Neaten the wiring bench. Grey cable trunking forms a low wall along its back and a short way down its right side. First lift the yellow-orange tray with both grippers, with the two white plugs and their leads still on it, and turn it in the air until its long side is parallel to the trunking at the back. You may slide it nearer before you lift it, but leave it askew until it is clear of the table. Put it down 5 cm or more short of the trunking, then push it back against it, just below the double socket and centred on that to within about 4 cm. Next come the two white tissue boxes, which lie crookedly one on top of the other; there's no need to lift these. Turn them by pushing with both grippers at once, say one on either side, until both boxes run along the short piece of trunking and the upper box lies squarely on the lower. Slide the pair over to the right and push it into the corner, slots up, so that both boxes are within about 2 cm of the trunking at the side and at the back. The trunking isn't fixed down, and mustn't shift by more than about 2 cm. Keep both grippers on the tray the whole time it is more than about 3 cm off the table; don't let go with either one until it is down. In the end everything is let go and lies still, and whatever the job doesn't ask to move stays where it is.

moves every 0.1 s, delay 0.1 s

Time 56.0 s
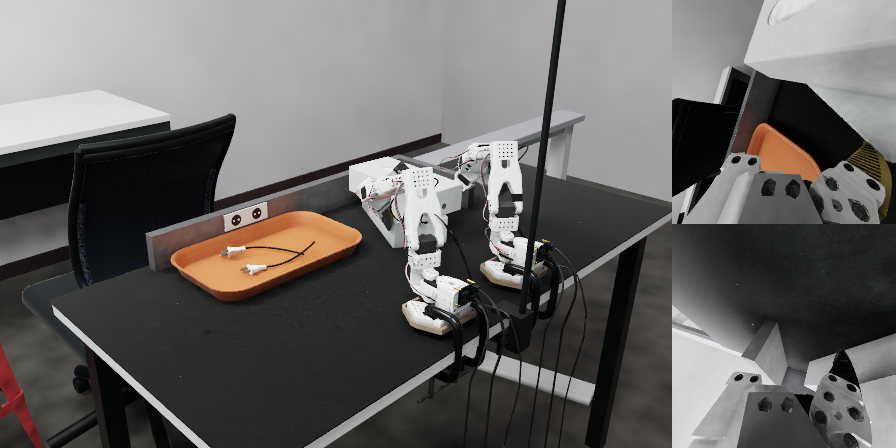C524 R577648627496586550424530442062 L517641596474553580567570475076

R505498494496499499500
R506498492495499498500
R506498492495500498500
R505498493495500499500
R505499493494499499500
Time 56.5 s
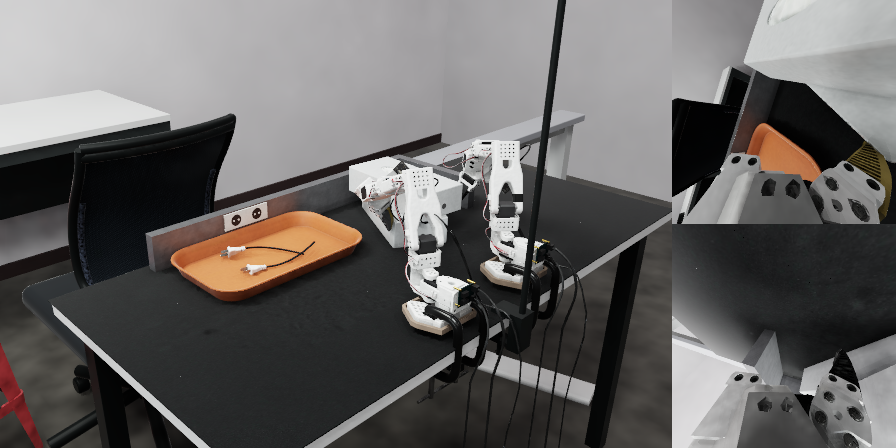C524 R579648623498591542426527438062 L517641596474554581567570475076

R505498494495499498500
R505497495497500499500
R503497498
R501497500
R501498500
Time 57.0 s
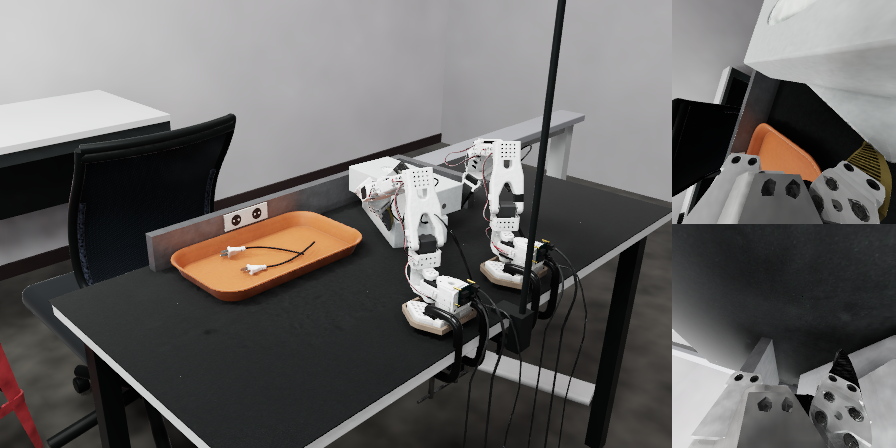C524 R581648621499592538427525437062 L517641596474554581567570475076

hold
hold
hold
R501498501
hold
hold
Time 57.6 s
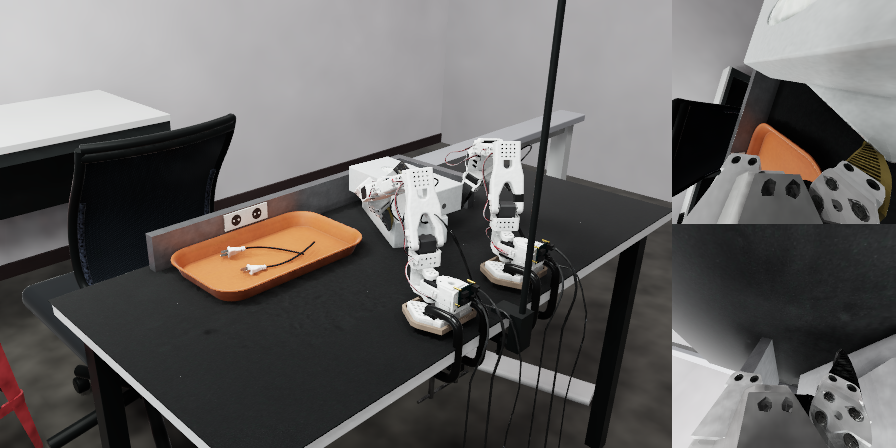C524 R581647621499592538427525437062 L517641596474554581567570475076

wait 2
R498502497500499500510 L501501499499500500495
R496504494500497500510 L503501498498501500495
R498503495500498500505 L513501503499503498504
R501502499500500500500 L522500508500505496505
R504501502499502500500 L526502511500506495508
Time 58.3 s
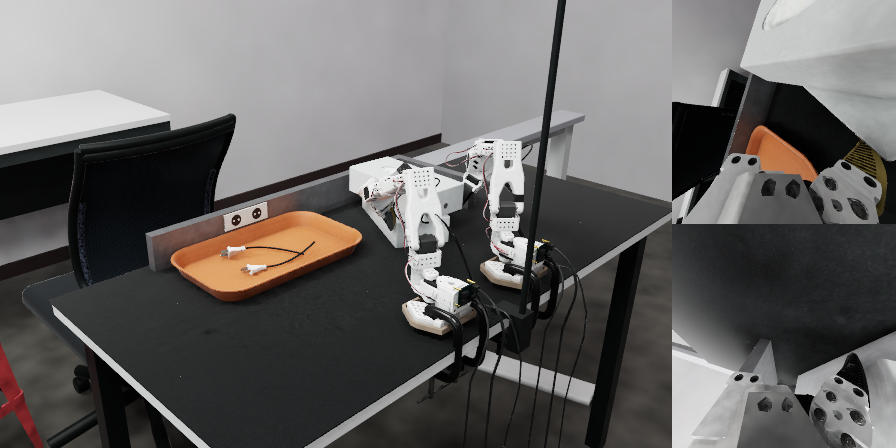C524 R582647620499592538427526437070 L523641598480555581567568470077

R505501503 L524501513501505495505
R507500504499503500500 L525501514502505495507
R509502504498504500500 L525501514502505495505
R511502505498504500500 L524501514503504494506
R512502504499504500500 L525501514504503493500
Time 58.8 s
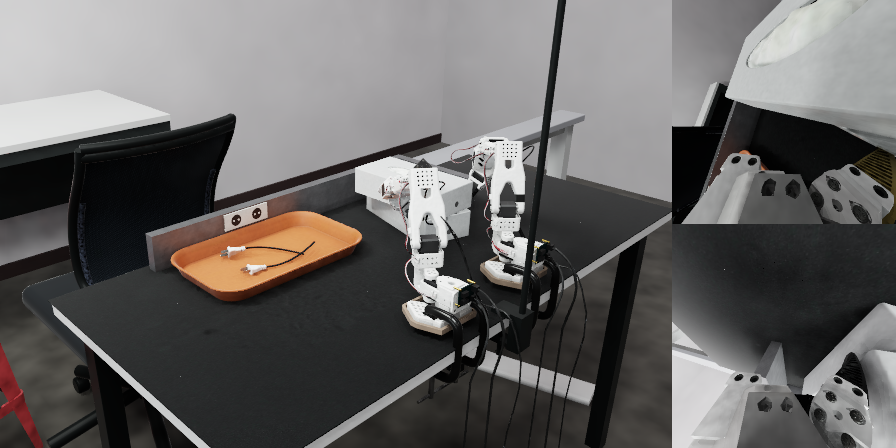C524 R586647623502592538423526441070 L535643604491554584570563466085

R514502504499505500500 L525500514505503493500
R515502503498505500500 L525498514507503492500
R507503500497502500500 L515496509505502495500
R507504501497502500500 L515496510504503498500
R510504504498503500500 L518496513504505499500
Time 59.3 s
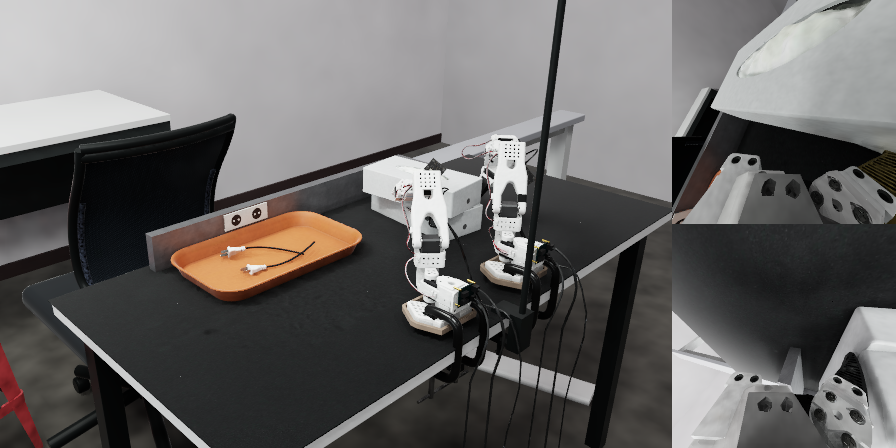C524 R594646626506592540418527449069 L542644609498551586574558467088

R511504503498503500500 L519494513504505499500
R504504500497501500500 L513494508503503499500
R502504500498501501500 L511494505503503500500
R502504501498501501500 L513495504503504500500
R503504501498502501500 L514494504504504500500
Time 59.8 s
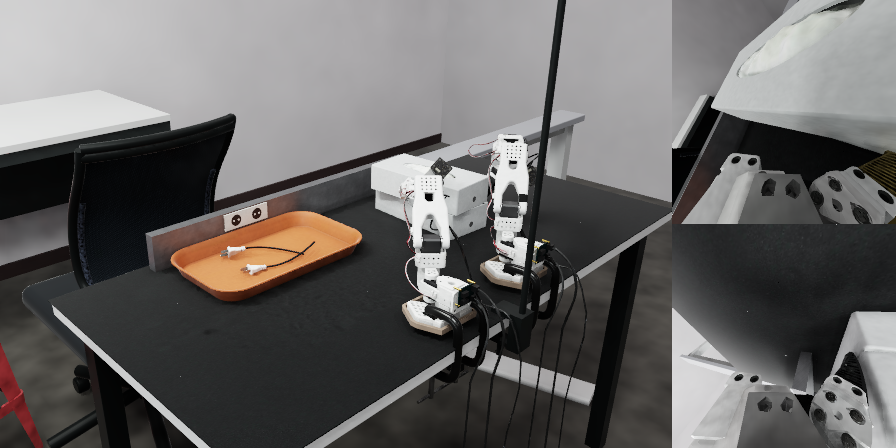C524 R599646628508592539416528454069 L548644612503549587573559465088

R503504501 L514495503504504500500
R502504501498501501500 L514496503503504500500
R503504501499501501500 L513495503504504500500
R502503501499501500500 L513495503504503500500
R500503500 L510497502502503500500
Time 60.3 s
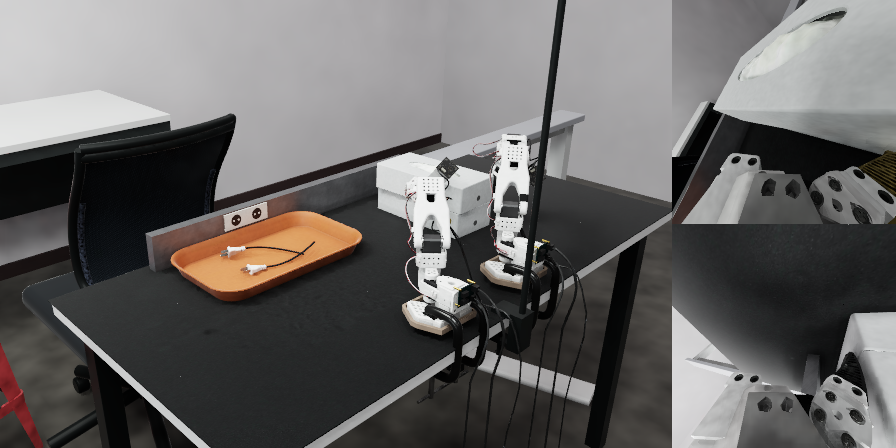C524 R602646629510591540415528456069 L551644613506546588571560464088

R498504499 L507495502
R496504499 L506496501
R496504499 L506496501
R497504499 L506496501
R497504499 L506497501
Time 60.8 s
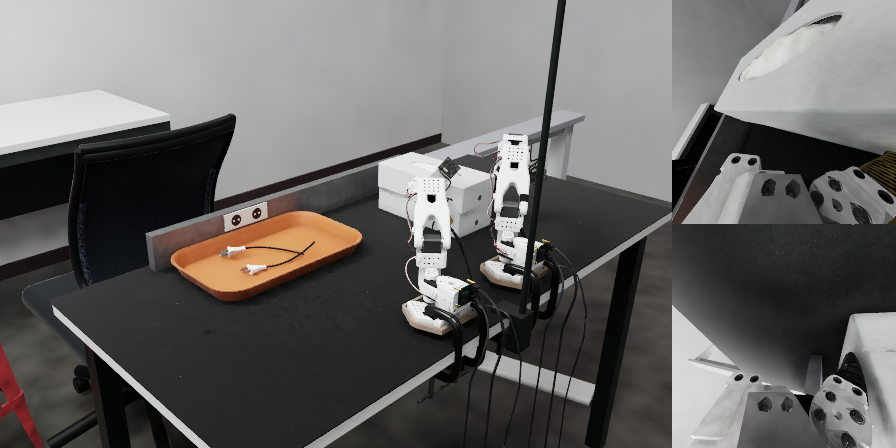C524 R602646629510591540414528457069 L552644613506546588571560464088

R497503498 L504497501
R497502499 L504498500
R498501500 L503499500
R498501499 L502499500
R498501499 L502499500
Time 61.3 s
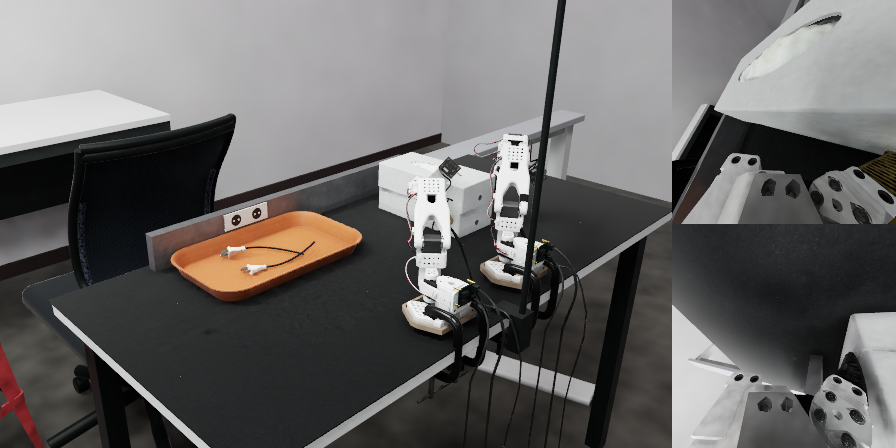C524 R602646629510591540414528457069 L552644614506546589571560464088

L502499500
L502499500
hold
R503501502499501500500 L496500496500499500500
R508501504500502500500 L491500492500497500500
R512500502502507501496 L481500483500495499500
R516498499503512502500 L470502476499491499500
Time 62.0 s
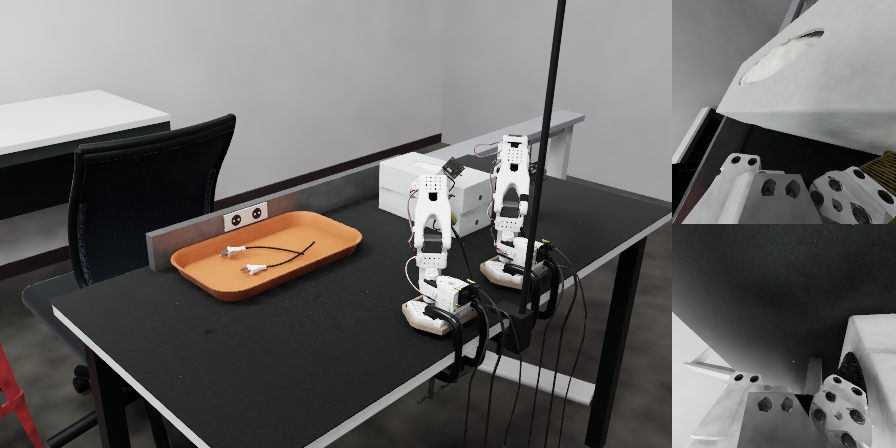C524 R602648629509593537414526456068 L555640610509541591570562465088

R517496496506516503491 L465507475495490500495
R517496493508519503493 L466508477494490500495
R514495493509519504490 L469503480496491500495
R511495493509520504493 L471504480496491500500
R510495491509519504491 L473503481497491499500
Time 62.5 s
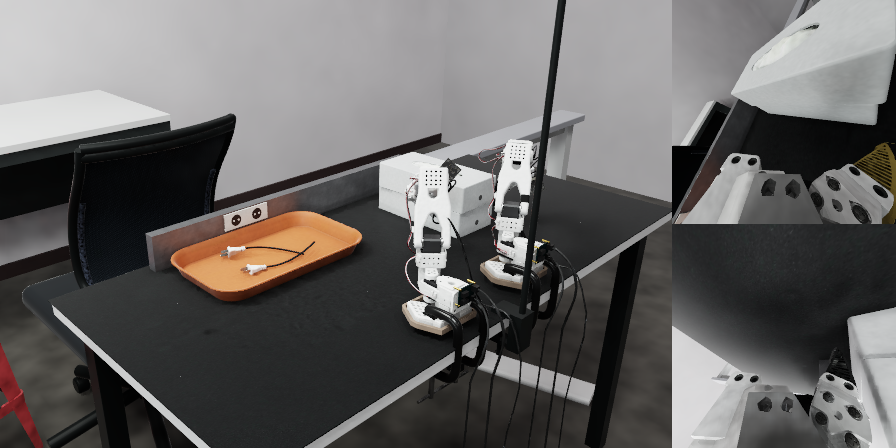C524 R605649624512591540403519487053 L548639598503544590573561468082

R510495491509519504494 L474504482496491499500
R508495491509519505492 L474504482496491499500
R507494491509519505495 L475503482497491499500
R505494491510518505492 L476503482497491499495
R503495491510518505494 L476503483496491499495
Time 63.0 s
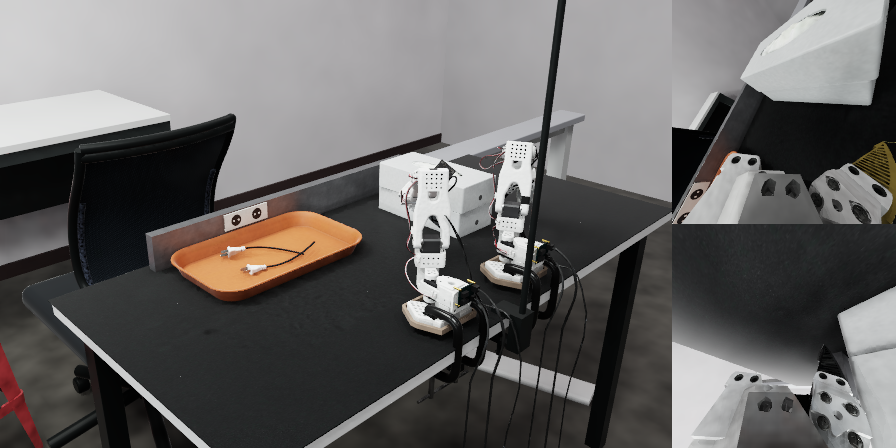C524 R605648619515588545402509515043 L543638591499545589575560471081

R501495491510518506491 L476503483496491499495
R499495491511517507494 L477503482496490499500
R495495492512516507491 L477504481496490499500
R493495492511515508494 L477504481496490499500
R490494493511514509490 L478505481495490499500
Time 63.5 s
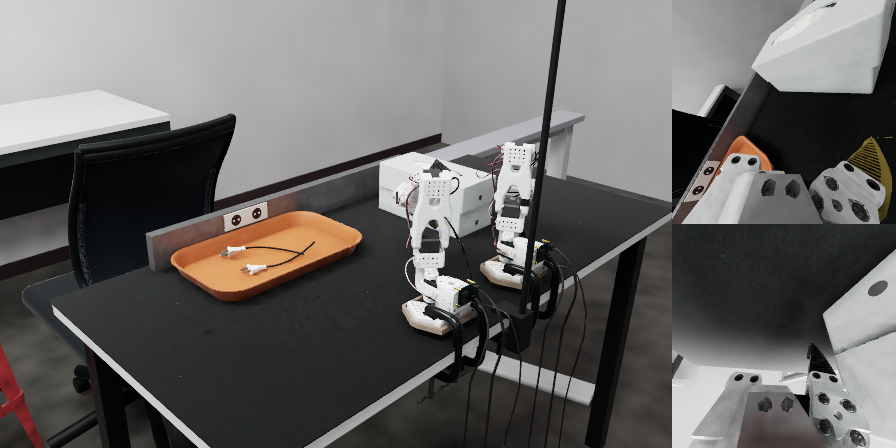C524 R601648613516584552410490543030 L539636584493545589577559476076

R489494494512514510493 L479504482496491499500
R487495494512513510490 L480504482496490499495
R486495494511512511493 L480504482496490499495
R486495493511511512489 L480504483496490499500
R485495494511510513493 L481504484496490498500
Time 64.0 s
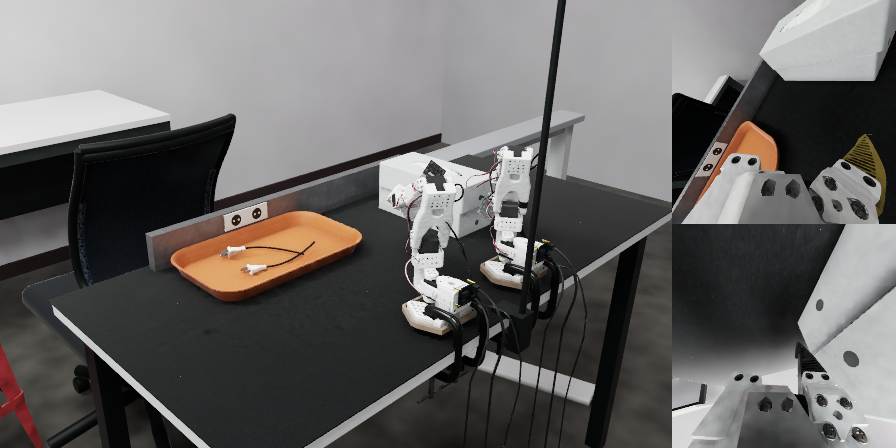C524 R592648608510579561426465557015 L535635577487547587579559480072

R484496494511510514492 L482504485496491498500
R485495494510509515495 L483505485496491499500
R484495498508504512491 L483505485496491499500
R482495504508500510495 L483504485496491499500
R481495512507495505500 L484504486497491499500
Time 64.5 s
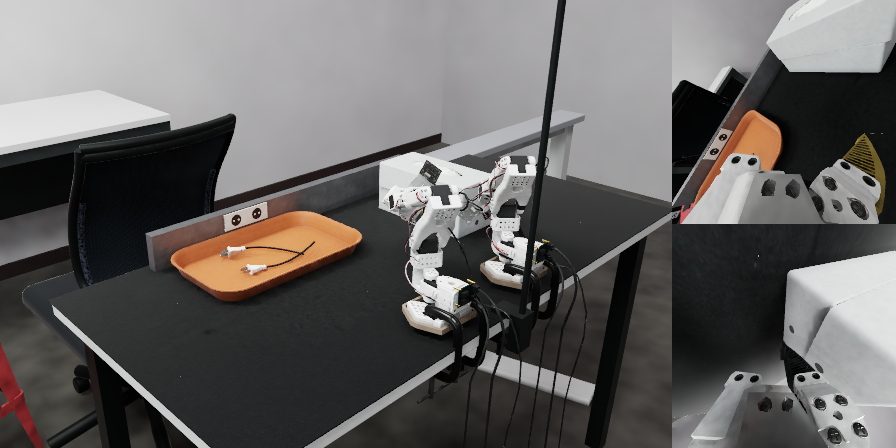C524 R581647604497573569442443558000 L532634572482548586580558485072

R481496517505491500500 L485505487497491499500
R481494521505490499500 L486505488496492499500
R480490524506490499500 L486505489497492499500
R487488520508494500500 L487505491497492498500
R490488519508496500500 L488506492497493498495
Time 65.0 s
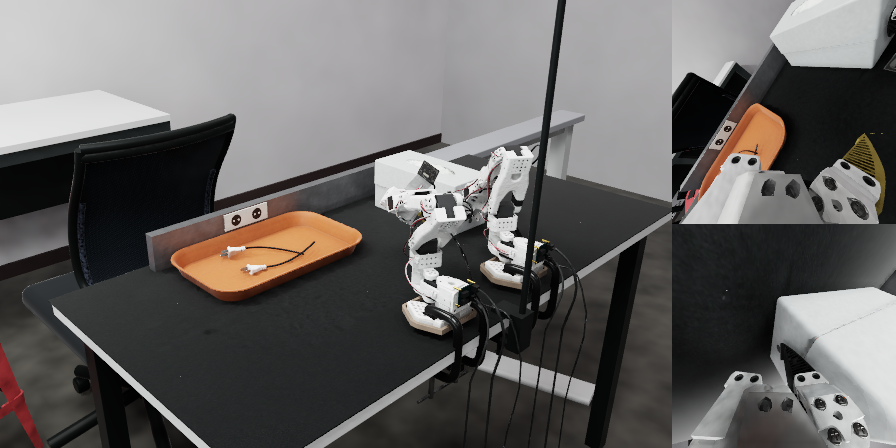C524 R572650609487575565434444550000 L530633569479549585581557487072

R489490521506496500500 L488505493497493499495
R487488522507495501500 L488505493497493499500
R493488516507498501500 L488505493497494499500
R495489515507499501500 L489506493497494499500
R494490516506498501500 L489506494497494499500
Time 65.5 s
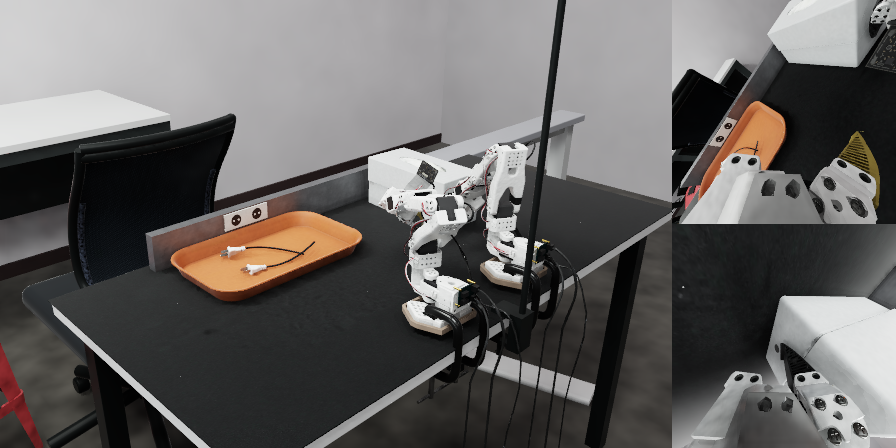C524 R568650613484575565430445546000 L530633568478549584581557488068

R493488516507498501500 L489505494497494499500
R494489515506498501500 L489505494497494499500
R495490515506499501500 L489505494497494499500
R494489515507498501500 L494504496498497499500
R495489514506499501500 L496502498
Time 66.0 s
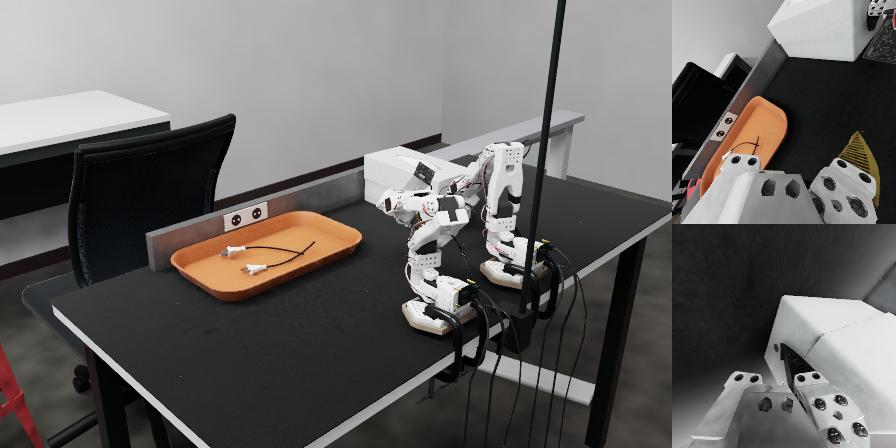C524 R564650616481574565428445543000 L527634567475551582582556491068

R497489512506499501500 L497501499
R499489510506500501500
R499489509506500501500
R499489510506500501500
R499490509506500501500
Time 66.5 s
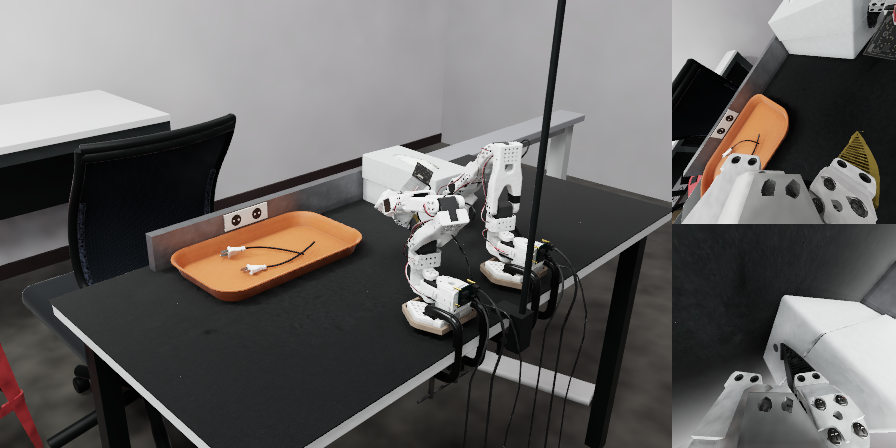C524 R564650617481574564428445542000 L527634567474551582582556491068

R499489509506500501500
R500492508505501501500
R500493507504501501500
R500493506504501501500
R499494504503500501500
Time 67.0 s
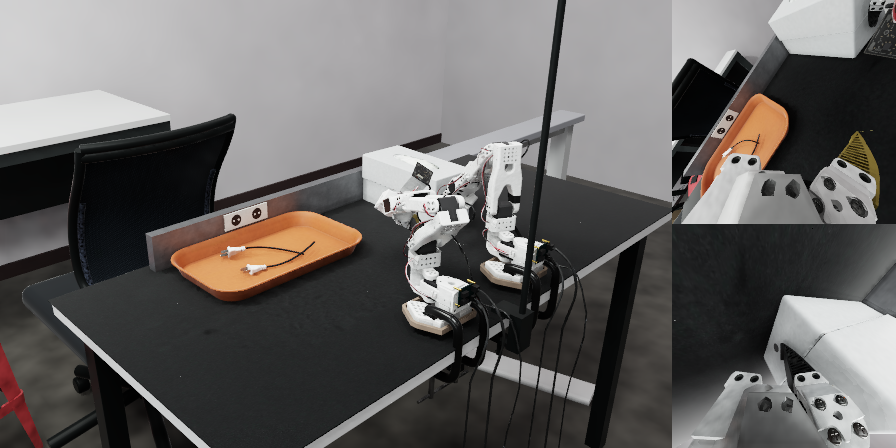C524 R564650617481574564428445542000 L527634567474551582582556491068

R499495504
R499496503
R499496502
R498497502
R499498501
R499498501
R499498501
R499498501
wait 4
R504499495501501500500
R509499490501502500500
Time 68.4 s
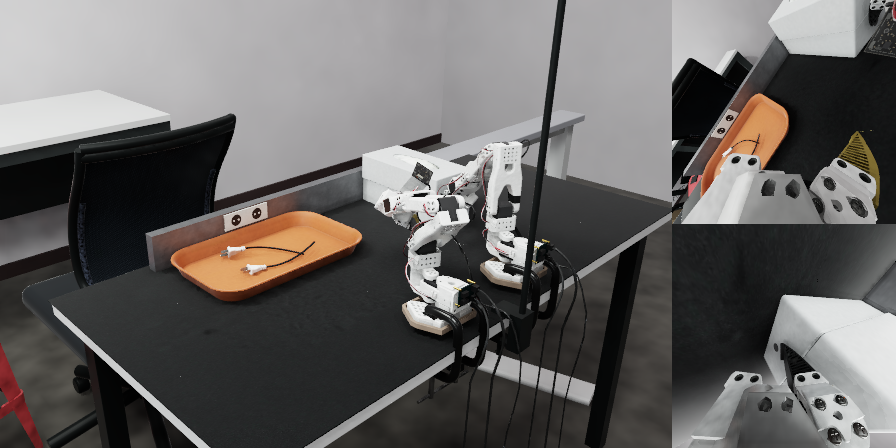C524 R565649618482573566428444542000 L527634567474551582582556491068

R508501477499505505514
R507509463494507509507
R497520459487506512508
R488524463484505514500
R486524470483504514506
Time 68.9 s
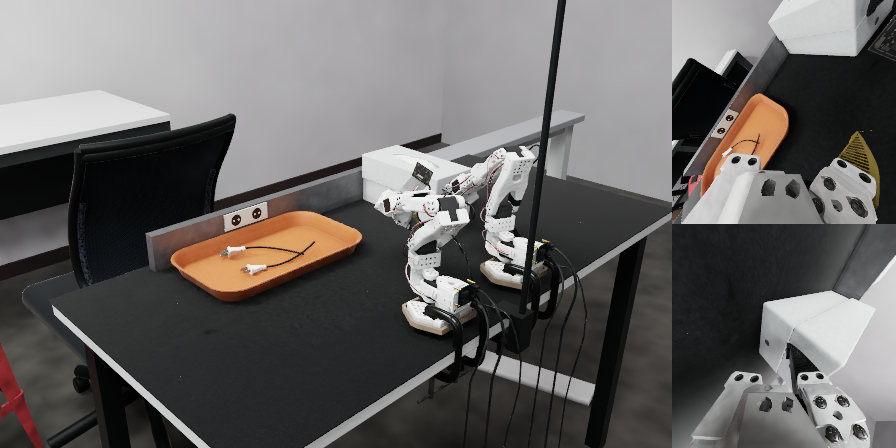C524 R560642609470561573446426540010 L527634567474551582582556491068

R487524476482505513500
R488525484481506511507
R489526490480507509506
R489523496481509509508
R490522500482510509505
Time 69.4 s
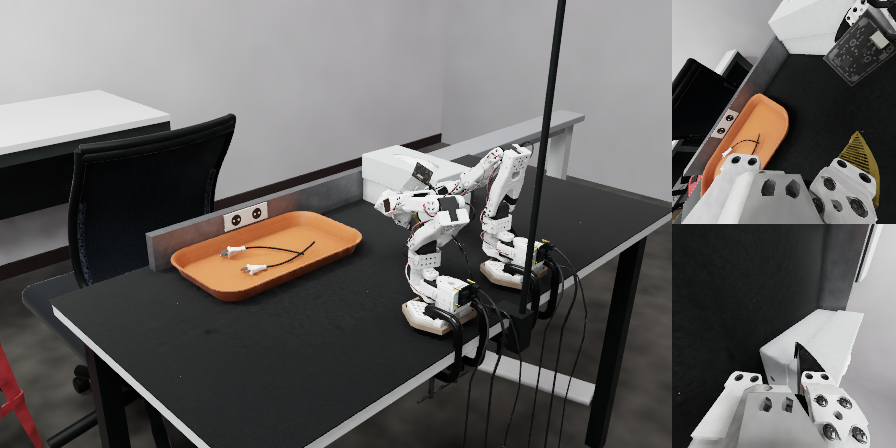C524 R547644608456561566477421557021 L527634567474551582582556491068

R492523501482511508506
R493524501482511507500
R494524502482511507506
R495524502481512506500
R495524502481512506506
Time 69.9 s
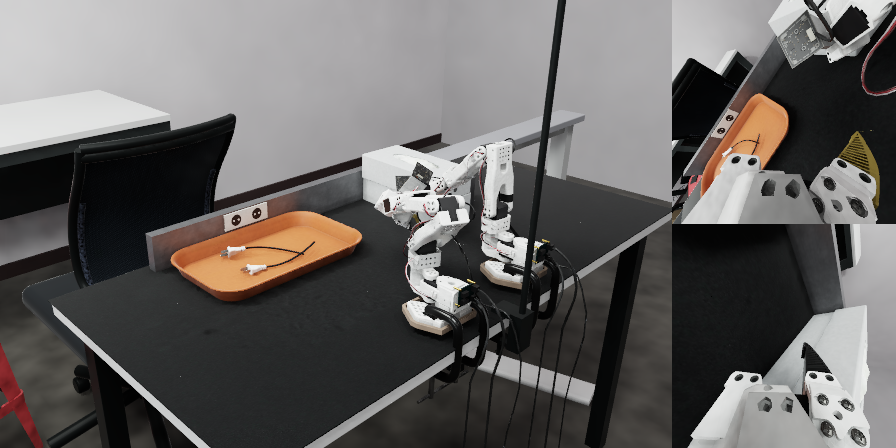C524 R538644614451558565506428569028 L527634567474551582582556491068

R496526501480512505500
R497528501480512505506
R497527501481512505500
R497528501480512504506
R497528502480512504500
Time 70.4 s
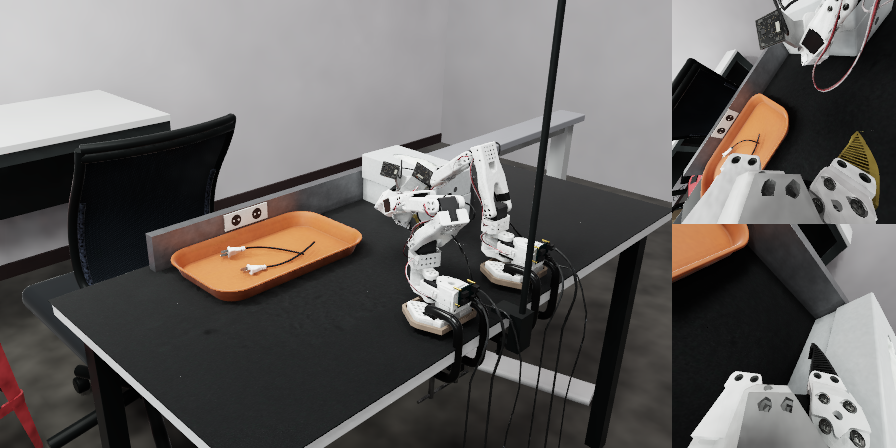C524 R529646620447558562537450578037 L527634567474551582582556491068

R497528502481512504506
R498528501481512504500
R513526506485511498500
R528524512489510493500
R533525513489510491500
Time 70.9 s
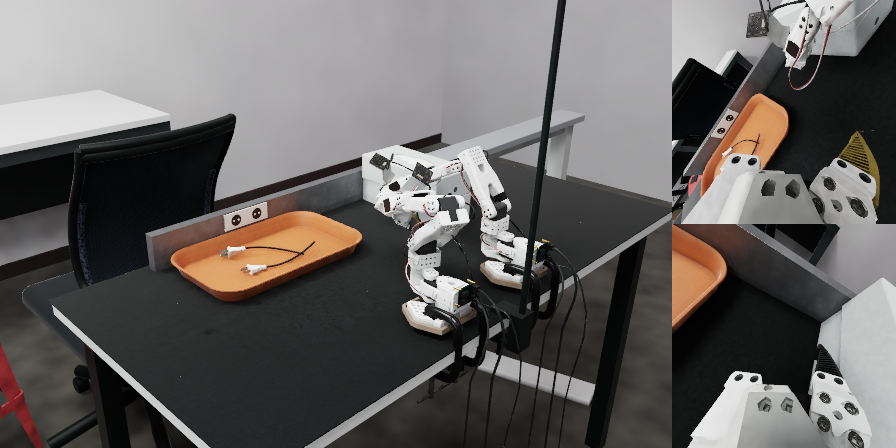C524 R527646627449559563553463576042 L527634567474551582582556491068

R532526511489509491500
R527526506489508492500
R523525501489506493500
R525525502490507493500
R527526504490507493500
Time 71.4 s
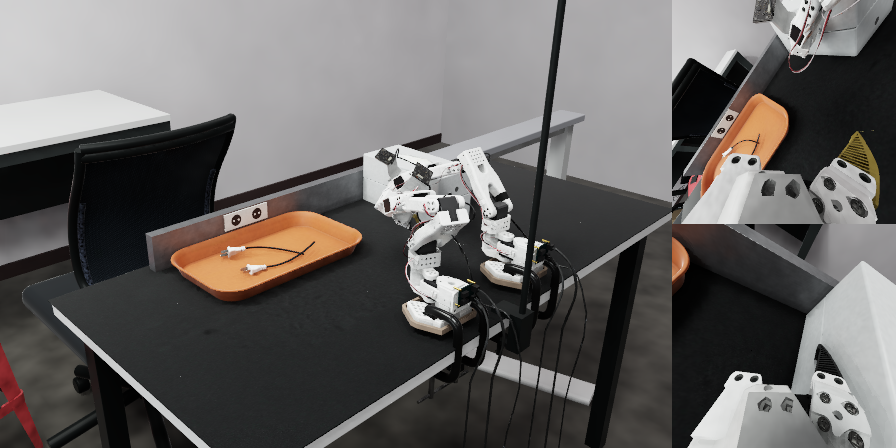C524 R530646631454560565557464574042 L527634567474551582582556491068

R526527503489507493500
R525527501489507493500
R524526500489506493500
R524526500489506493500
R525527501489506493500
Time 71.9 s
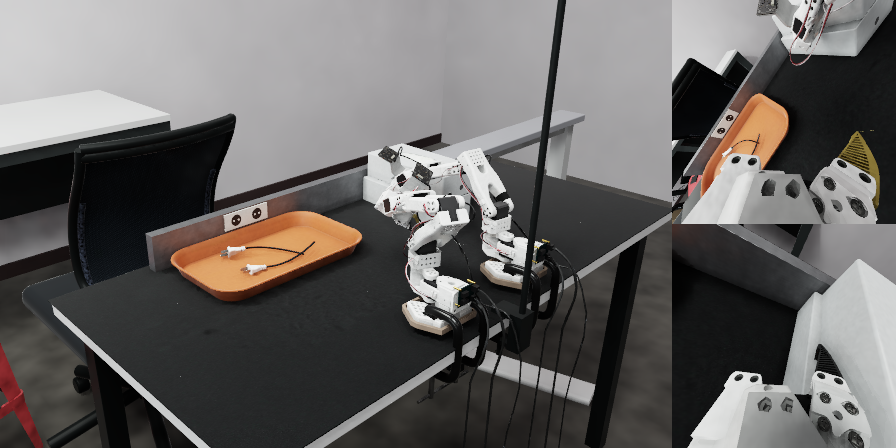C524 R532646634456560566559464572042 L527634567474551582582556491068

R525527500489506493500
R524526498489506494500
R523526497489506494500
R522526497489505494500
R522526497489505494500
